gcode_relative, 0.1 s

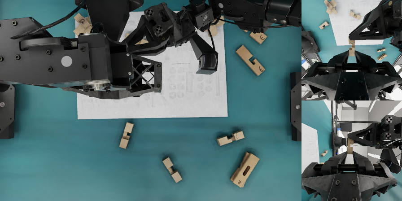R 100 60 232, -49 87 0, 1 1 100, 19. L 40 65 239, 0 1 -100, -1 -100 -1, 18. Camera -4 6 698, 2 0 -100, 1 -100 0

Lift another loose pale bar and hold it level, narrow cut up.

T1 G91 G1 X-2.4 Y0.1 Z0.7 A0.1 B0.1 C0.3 S0.0
T2 G91 G1 X1.8 Y0.1 Z-0.4 A0.0 B-0.1 C0.1 S35.9
